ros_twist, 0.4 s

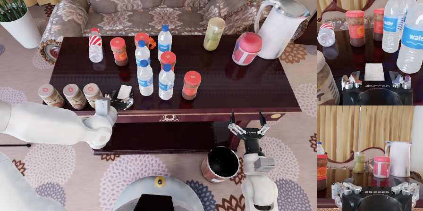R 459 -327 82, 100 0 2, 0 -100 4, 103. L 557 185 19, 86 -12 -50, -14 -99 0, 77. Camera 74 -1 764, 49 3 -87, 5 -100 0

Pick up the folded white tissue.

right_twist: {linear: {x: 0.000, y: 0.000, z: 0.000}, angular: {x: 0.00, y: 0.00, z: 0.00}}
right_gripper: {position: 0.103}
left_twist: {linear: {x: 0.022, y: 0.000, z: -0.019}, angular: {x: 0.00, y: 0.00, z: 0.01}}
left_gripper: {position: 0.077}
